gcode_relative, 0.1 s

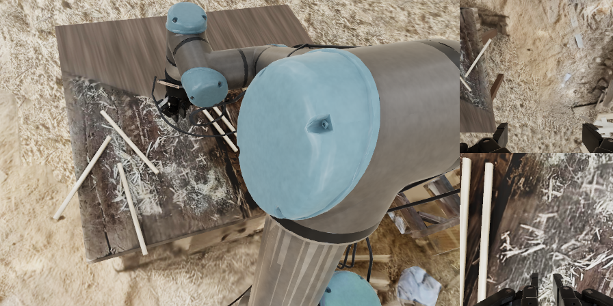R 556 -191 48, 0 0 -100, -32 95 0, 20. L 374 354 440, 49 -2 -87, 0 100 -2, 87. Camera 74 4 763, 40 -34 -85, -37 -91 19

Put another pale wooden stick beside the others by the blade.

T1 G91 G1 X-7.0 Y34.8 Z-0.1 A0.1 B0.2 C0.9 S20.8
